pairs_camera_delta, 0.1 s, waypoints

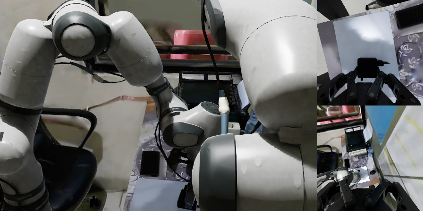R 242 -140 876, 17 60 78, 94 14 -31, 89. L 106 309 1134, -13 86 49, 30 -43 85, 65. Camera 828, 0 -89 -45

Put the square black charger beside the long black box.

R: position x=+0 y=+0 z=+0 rotation rx=-0.2 ry=-0.1 rz=+0.0 | L: position x=+0 y=-8 z=-2 rotation rx=-0.3 ry=+0.0 rz=+0.0 grip=-40
